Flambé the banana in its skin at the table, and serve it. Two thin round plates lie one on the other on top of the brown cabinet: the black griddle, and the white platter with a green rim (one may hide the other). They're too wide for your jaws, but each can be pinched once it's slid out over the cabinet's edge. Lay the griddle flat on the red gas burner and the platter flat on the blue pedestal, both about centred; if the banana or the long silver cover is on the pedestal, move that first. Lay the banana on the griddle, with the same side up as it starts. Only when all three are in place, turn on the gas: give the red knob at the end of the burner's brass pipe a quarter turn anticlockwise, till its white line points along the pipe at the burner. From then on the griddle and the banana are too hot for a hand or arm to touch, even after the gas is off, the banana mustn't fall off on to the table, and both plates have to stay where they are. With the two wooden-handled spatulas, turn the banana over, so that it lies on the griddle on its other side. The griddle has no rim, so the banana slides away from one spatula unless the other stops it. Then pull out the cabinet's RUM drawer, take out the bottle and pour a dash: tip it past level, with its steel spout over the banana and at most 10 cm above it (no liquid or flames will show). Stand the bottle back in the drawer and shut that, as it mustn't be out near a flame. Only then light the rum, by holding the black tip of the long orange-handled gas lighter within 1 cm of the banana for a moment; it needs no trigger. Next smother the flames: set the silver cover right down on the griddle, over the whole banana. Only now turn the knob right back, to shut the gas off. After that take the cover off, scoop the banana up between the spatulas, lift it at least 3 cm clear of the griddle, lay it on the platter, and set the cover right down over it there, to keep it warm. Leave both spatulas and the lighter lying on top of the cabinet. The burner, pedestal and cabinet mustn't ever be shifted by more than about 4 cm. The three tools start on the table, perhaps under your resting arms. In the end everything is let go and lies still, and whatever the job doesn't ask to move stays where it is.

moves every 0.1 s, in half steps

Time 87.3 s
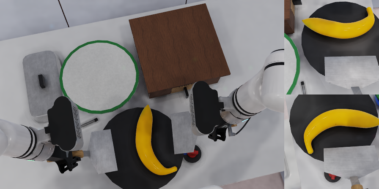C570 R543710304484599502495498600018e604648290 L462710288527596506524500403018e403619245

R552510507502516511490 L454524496509484495490
R555518509503518521490 L449530500516480490490
R564524507501520516490 L440532492511480494490
R554538503500518514490 L446528493511482494490
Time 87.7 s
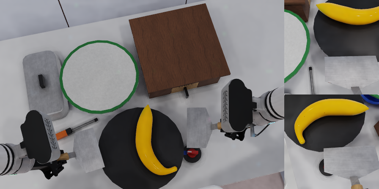C570 R552713306473596506505495600018e618650274 L453715288531593518535507407018e397621232

R548548506501518518490 L450528498513482492490
R554556507501522518490 L442534492513478494490
R550558504501522518490e511534396 L446534493513478492490
R548558506501520520490e499534407 L450532494513482492490
